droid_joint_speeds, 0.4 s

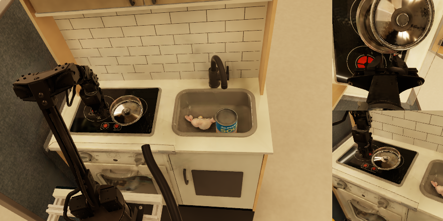R joints 20 26 15 5 48 -85, 313 115 51, 1 0 -100, -98 -21 -1, 23. Camera -191 -258 715, 60 21 -77, 14 -98 -15

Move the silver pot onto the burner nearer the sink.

[-0.05, 0.12, -0.13, -0.01, 0.02, -0.72, 0.67]
